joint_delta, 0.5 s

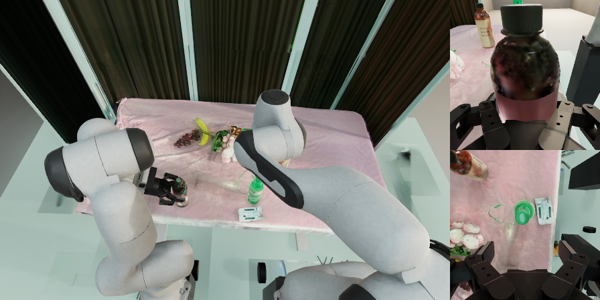R joints 13 -24 15 -139 6 116 65, 374 -46 326, 2 0 -100, -100 -6 -2, 85. L joints 19 19 14 -146 -59 99 123, 337 240 103, 6 -93 -36, -100 -7 0, 60. Camera -115 42 1098, 57 3 -82, 9 -100 2

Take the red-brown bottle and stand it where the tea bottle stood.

R500494495498504482496501 L503540499514493498524460
